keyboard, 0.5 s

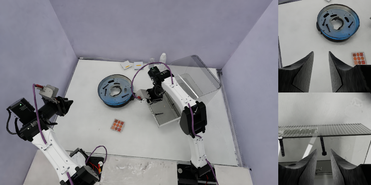R 96 844 452, -32 94 -9, -37 -4 93, 24. L -338 655 352, 37 30 88, 93 -2 -38, 28. Camera 943, 1 86 52, 100 -1 0

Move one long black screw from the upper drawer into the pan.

R> d2 f21 s2 k3 l1 x1
